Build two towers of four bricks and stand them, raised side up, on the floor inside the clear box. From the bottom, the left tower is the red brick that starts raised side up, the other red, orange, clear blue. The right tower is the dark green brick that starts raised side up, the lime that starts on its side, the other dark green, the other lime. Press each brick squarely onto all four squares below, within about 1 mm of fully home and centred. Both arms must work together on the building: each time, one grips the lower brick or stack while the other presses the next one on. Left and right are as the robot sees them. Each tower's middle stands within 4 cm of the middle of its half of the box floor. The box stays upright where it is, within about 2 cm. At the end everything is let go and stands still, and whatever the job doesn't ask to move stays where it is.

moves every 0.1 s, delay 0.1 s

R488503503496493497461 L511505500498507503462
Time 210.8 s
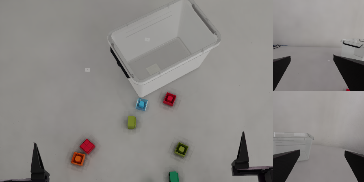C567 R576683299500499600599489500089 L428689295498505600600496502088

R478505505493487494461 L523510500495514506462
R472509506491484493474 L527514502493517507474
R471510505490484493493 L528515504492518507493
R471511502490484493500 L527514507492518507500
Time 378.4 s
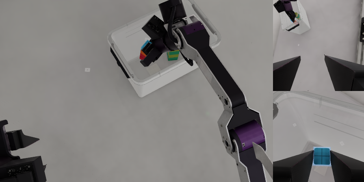C567 R510707372458583537562497578031 L455651281528583549520545413050

R499527495494500496490
R498517498
R498508499
R498504499
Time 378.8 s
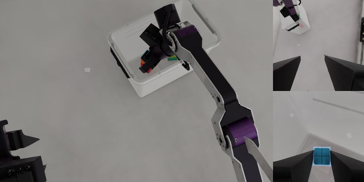C567 R510719371462588530562501578031 L455651281528583549520545413050

R498502499
R498502498
R499502497499499499516
R499502497499499499516
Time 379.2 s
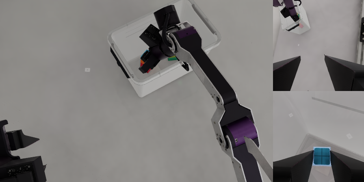C567 R510719371462587531562500578031 L455651281528583549520545413050

R499502498500500500514
R499501498
R499500498
R498496499
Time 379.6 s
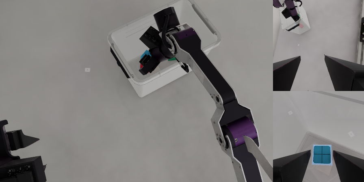C567 R510721370462588529562501578046 L455651281528583549520545413050

R498495500
R497479502503499502500
R496462503506499505500
R497442507512500506500
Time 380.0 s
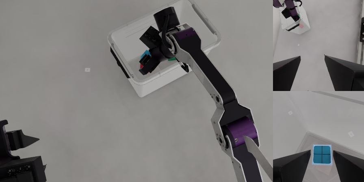C567 R510720370461587530562501578046 L455651281528583549520545413050

R499428509516500505500
R500422504516500505500
R500423500515500506500
R501422498515500506500
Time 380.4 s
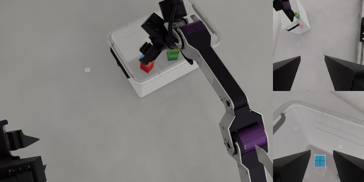C567 R509703372457581540562495578046 L455651281528583549520545413050

R501423496515500506500
R501427491514500506500
R501428486514500507500
R501437471510500505500
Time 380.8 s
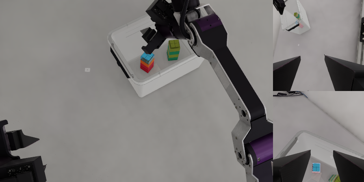C567 R509680372452570552563486576046 L455651281528583549520545413050

R500449457505499502500
R498467466
R498480482
R501492494
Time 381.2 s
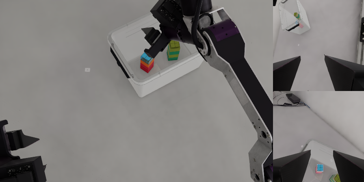C567 R509662362448563558563483576046 L455651281528583549520545413050

R501496496
R501494496
R501493497
R501493497
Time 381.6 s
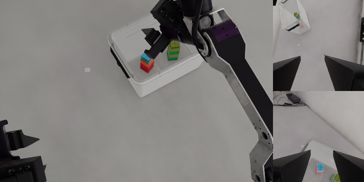C567 R509663362448564557563483576046 L455651281528583549520545413050

R501493497
R501493497
R501493497
R501493497
R501493497
R500495498
R500497499
hold
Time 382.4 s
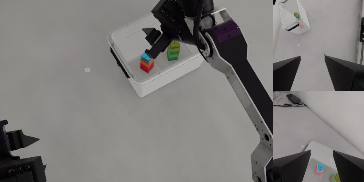C567 R510661361448563558563482576046 L455651281528583549520545413050

hold
hold
hold
hold
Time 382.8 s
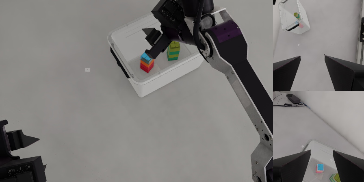C567 R510661361448563558563483576046 L455651281528583549520545413050

hold
hold
hold
hold
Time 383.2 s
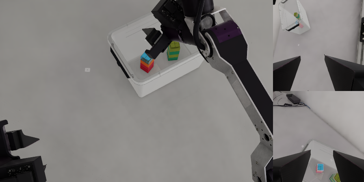C567 R510661361448563558563483576046 L455651281528583549520545413050

hold
hold
hold
hold
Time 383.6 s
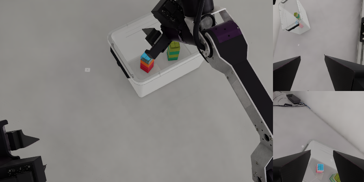C567 R510661361448563558563483576046 L455651281528583549520545413050

done
